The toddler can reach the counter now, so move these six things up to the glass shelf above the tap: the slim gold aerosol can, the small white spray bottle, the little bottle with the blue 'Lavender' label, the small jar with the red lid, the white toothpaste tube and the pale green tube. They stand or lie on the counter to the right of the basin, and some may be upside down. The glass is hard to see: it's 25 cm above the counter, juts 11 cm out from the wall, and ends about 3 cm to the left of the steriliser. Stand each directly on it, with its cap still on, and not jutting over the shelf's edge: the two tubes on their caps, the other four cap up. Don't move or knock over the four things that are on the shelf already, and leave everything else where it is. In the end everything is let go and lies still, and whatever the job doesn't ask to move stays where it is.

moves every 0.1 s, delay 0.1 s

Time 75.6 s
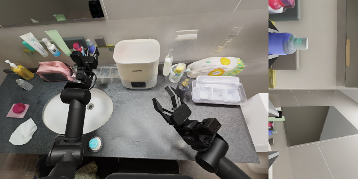C562 R514607302443457570572515568065e601642202 L426634390508499600600500492035e417646250

L501506499
L501507499
L500500500500500500490
hold
hold
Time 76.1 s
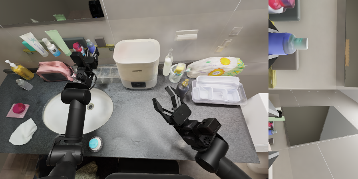C562 R514607302443457570572515568065e601642202 L426634390508498600600500492035e417646250

hold
L500501500500500500516
L500501500500500500516
L500500500500500500514
L500500500500500500505
L500493490
L499485480
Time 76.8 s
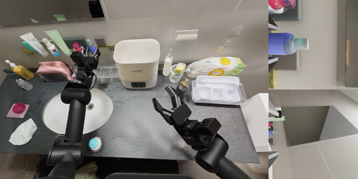C562 R514607302443457570572515568065e601642202 L426634389508499600600500492050e416646249

L497477471
L497474466
L498476468
L498480473
L499489485
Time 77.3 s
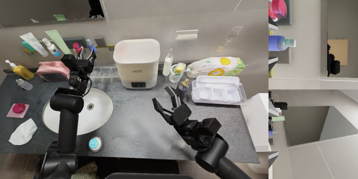C562 R514607302443457570572515568065e601642202 L425623375508499600600500492050e411648240

L499496495
hold
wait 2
R497501499501499498500e500500502
R487503496503496495500e501500506
R474509492505491490500e502499513
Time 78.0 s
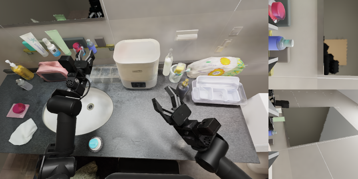C562 R513607302441457568571513569065e602642203 L425622373508499600600500492050e410648237

R464516487507486484500e504497520
R459525484509483479500e506495525
R458535481510480475500e507493529
R462547480510479471500e507490533
R471558482509478468500e508487535
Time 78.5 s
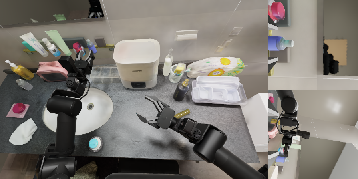C562 R492620293412476541545480587065e604640214 L425621373508499600600500492050e410648237

R484568486508478465500e508484536
R501574493507480462500e508480535
R519576500505482461500e509477533
R537573509504485460500e509475531
R554566518502489460500e509473528
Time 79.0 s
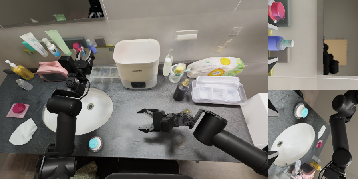C562 R490657287408539503487461591065e609631231 L425621373508499600600500492050e410648237

R566554524500492461500e508473525
R573542527499496464500e508473521
R574528528498499467500e507474518
R572517526498501470500e506476514
R563507523498503476500e506479511
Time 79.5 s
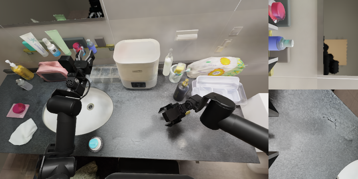C562 R525682296452587491457486589065e613618242 L425621373508499600600500492050e410648237

R553502518498504481500e505482507
R540499514499504486500e504487505
R524498509500503492500e502492503
R510499504500501497500e501497501
R504500501
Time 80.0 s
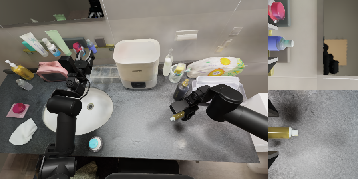C562 R545683303475596489460500592065e615611245 L425621373508499600600500492050e410648237

hold
hold
hold
R500515500e497505501
R497542497e491516501
R495550492e489519501
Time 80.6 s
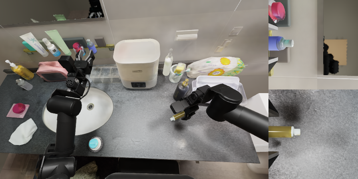C562 R546687304476597491460499592065e614612245 L425621373508499600600500492050e410648237

R497529491e494511500
R499508497
hold
hold
hold
R499500500500500500460
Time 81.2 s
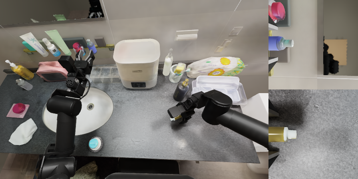C562 R545697301476596489460500592065e612616246 L425621373508499600600500492050e410648237

R500500500500500500460
R500500500500500500460
R500500500500500500465
R500500500500500500473
R500500500500500500472
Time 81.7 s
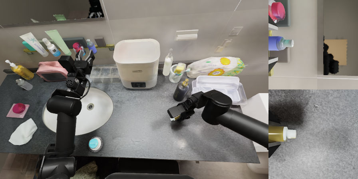C562 R545697301476596489460500592028e612616245 L425621373508499600600500492050e410648237

R500500500500500500472
R498486500
R497471500500500502490
R486457503502498509490
R478451504503497515490
R474449504503496518490
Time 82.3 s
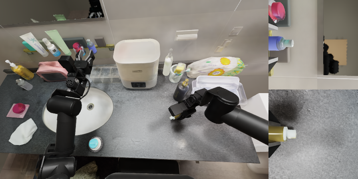C562 R541685301468594489459497591028e614613245 L425621373508499600600500492050e410648237

R475451504503496517490
R476452504503497517490
R475452503502496518490
R476454502502496518490
R477455503503497517490
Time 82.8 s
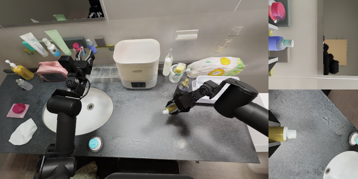C562 R527660302440579489456479587028e617610243 L425621373508499600600500492050e410648237

R477456503502497517490
R477455502502496518490
R477456502502496518490
R477456502502497517490
R476456502502497518490
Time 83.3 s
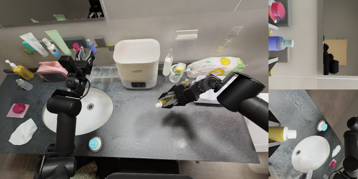C562 R516637303419557487460461583028e615610245 L425621373508499600600500492050e410648237

R476455502502496518490
R476455502502496518490
R476454502502496518490
R476454501502496518490
R476453501502496518490
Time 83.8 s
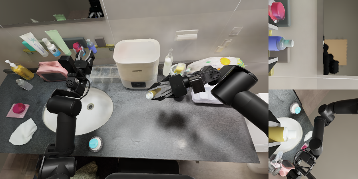C562 R503614304406529483470446579028e609615250 L425621373508499600600500492050e410648237

R475452501502496518490
R475451502502496518490
R478456501502497515490
R482463501502498512490
R491479501501498507490
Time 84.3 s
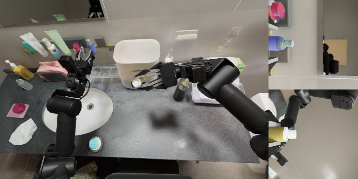C562 R491590305403499477483436575028e599619258 L425621373508499600600500492050e410648237

R497492500
R500498501
R500497500
R500497500
R501498499
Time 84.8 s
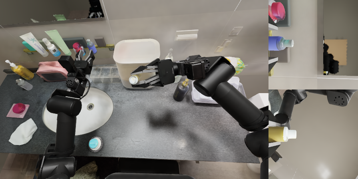C562 R490589305403497476484435575028e597620260 L425621373508499600600500492050e410648237

R500499499
R500499500
hold
L505495495502502502500e497500496
L523485480507508507500e491500484
L548474459514516513500e483499469
L575471436518524517500e477496457
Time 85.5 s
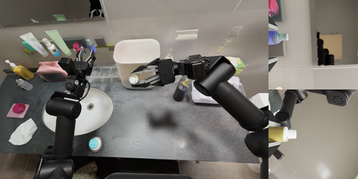C562 R490588305403497476484435574028e597620260 L431616367516491598599508485050e407648233

L596474413518531518500e474491452
L604479396517535516500e474486453
L595483391515534513500e477483459
L574489403511528509500e482484468
L544494436507518505500e489489481
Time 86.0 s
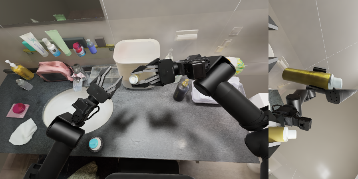C562 R490588305403497476484435574028e596620260 L476602318569473568571543445050e395643213

L517499474502508502500e496495492
L503501495
hold
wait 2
L503499503e502502504
L511497511e507508516
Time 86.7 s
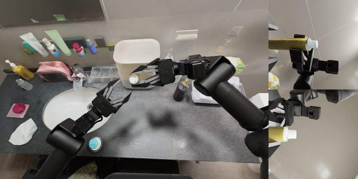C562 R490588305403497476484435574028e596620260 L483601307577473558563548439050e393641210

L520493518500499499500e513512529
L526490521e515512537
L527489518501501500500e515509537
L520491512e511505527
L509495505e505502512
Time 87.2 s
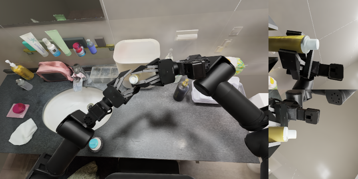C562 R490588305403497476484435574028e596620260 L494598315577473558563547439050e398645222

L502499502
hold
hold
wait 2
L500499500500500501460
L500499500500500501460
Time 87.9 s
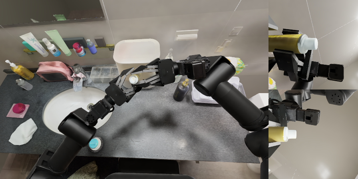C562 R490588305403497476484435574028e596620260 L495598316577473558563547439045e399645225

L500499500501500500461
L500499500501500500472
L500500500500500500472
L500500500500500500472
R500500500500500500532
R500500500500500500532
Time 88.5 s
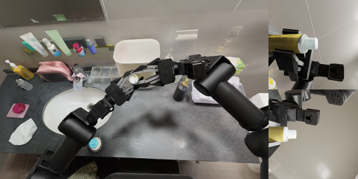C562 R490588305403497476484435574030e596620260 L495597316577473558563548439028e399645225

R500500500500500500527
R500500500500500500509
hold
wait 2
R515501505e506499496
R544502513e516496490
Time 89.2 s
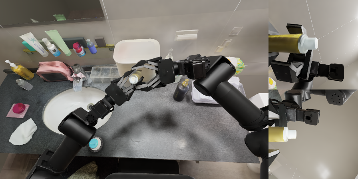C562 R492588305403497475483435574059e598619259 L495597316577473558563548439028e399645225

R552503516e519495488
R528502511e510497493
R506501503
hold
hold
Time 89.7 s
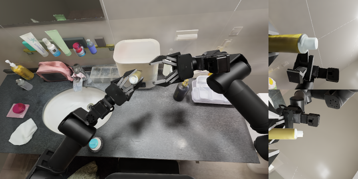C562 R505588309403497476484435574059e602618256 L495597316577473558563548439028e400645226

hold
L495501509499497499490e501501502
L482505535495490497490e506502510
L464512566489482495490e511504520
L445517589485475493490e516504530
L431522598482471491490e520502537
L424528597480470489490e523499542
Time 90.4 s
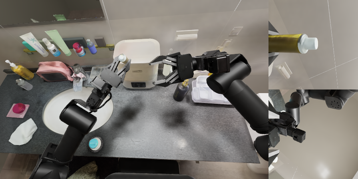C562 R505588309403497476484435574059e602618256 L474606351549483586586529457028e406646236

L426533586478470489490e524495544
L435535571477473489490e524490544
L449533554479478490490e523487541
L464530538481484492490e520487535
L479523525485489494490e515488526
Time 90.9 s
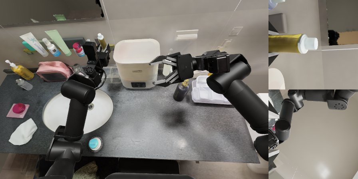C562 R505588309403497476484435574059e602618256 L447624383508514599600505491028e417643253

L489511514492494496490e509491516
L497503505497498499490e504496506
hold
hold
hold
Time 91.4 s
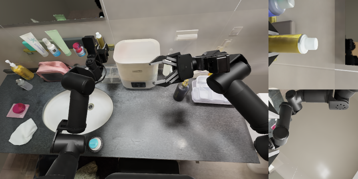C562 R505588309403497476484435574059e602618256 L443629388501525597600500499028e421640260

hold
L500501500
L500502500
L500503500
L500504500
L500504500
L500504500
L500504500
L500504499
L500504499
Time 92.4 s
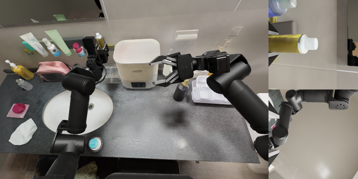C562 R505588309403497476484435574059e602618256 L443630388501525597600500499028e421640260

L500504500e494499499
L500504500e494498499
L499505500
L500500500
hold
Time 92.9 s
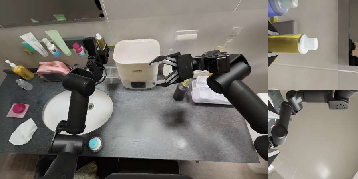C562 R505588309403497476484435574059e602618256 L443630388501525597600500499028e420640259

hold
hold
hold
L500501500501500500522
L500501500501500500522
L500501500500500500519
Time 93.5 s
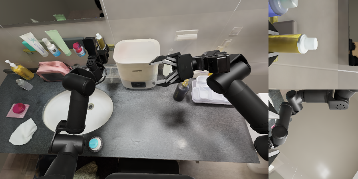C562 R505588309403497476484435574059e602618256 L443630388501524597600500499037e419640259

L500500500500500500506
L500493490
L500485481
L500478471
L500474466
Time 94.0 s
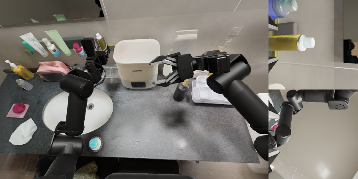C562 R505588309403497476484435574059e602618256 L443626381501525597600500499049e418641257

L500476469
L499480475
L499490486
L500496496
hold
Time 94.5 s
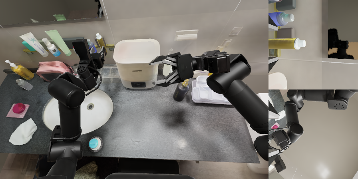C562 R505588309403497476484435574059e602618256 L442618371501524597600500499049e417643254

hold
hold
hold
hold
hold
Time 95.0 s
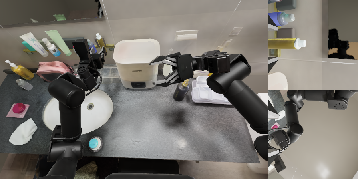C562 R505588309403497476484435574059e602618256 L442618371501524597600500499049e417643254

hold
hold
hold
hold
hold
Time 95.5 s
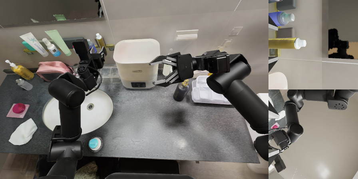C562 R505588309403497476484435574059e602618256 L442618371501524597600500499049e417643254

hold
hold
hold
hold
hold
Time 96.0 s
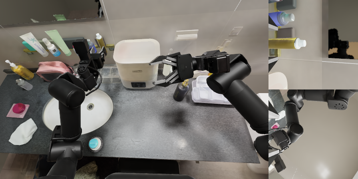C562 R505588309403497476484435574059e602618256 L442618371501524597600500499049e417643254

done
